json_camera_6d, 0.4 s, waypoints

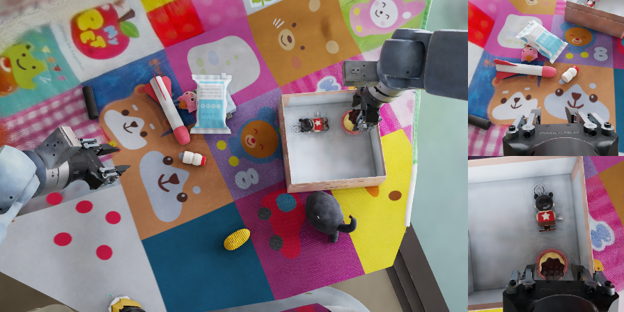R 257 -82 1238, -10 26 96, 2 -96 27, 53. L -216 5 1112, 41 -9 91, 58 80 -18, 39. Camera 1198, 0 -27 -96
{"right": {"position": [0.257, -0.082, 1.238], "rotation": [-0.995, -0.049, -0.089, 0.023, -0.964, 0.267], "gripper": 0.053}, "left": {"position": [-0.216, 0.005, 1.112], "rotation": [0.704, -0.598, -0.382, 0.577, 0.796, -0.183], "gripper": 0.039}}

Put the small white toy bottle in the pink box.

{"right": {"position": [0.248, -0.086, 1.209], "rotation": [-0.995, -0.047, -0.093, 0.020, -0.963, 0.270], "gripper": 0.054}, "left": {"position": [-0.215, 0.005, 1.112], "rotation": [0.708, -0.594, -0.382, 0.573, 0.799, -0.181], "gripper": 0.038}}
